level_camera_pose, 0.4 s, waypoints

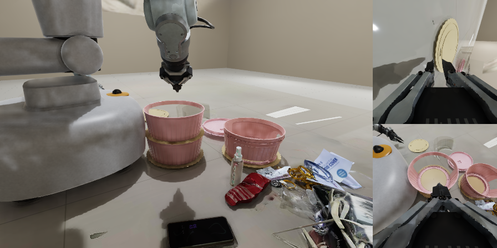R -29 134 649, 0 68 74, 100 0 0, 0. L -413 392 1292, 78 62 6, 62 -78 4, 19. Camera 445, 0 36 93, 100 0 0
R493533412500568574600500500000 L397598573578562506562422504019

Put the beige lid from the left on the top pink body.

L400598573578562506562421505020
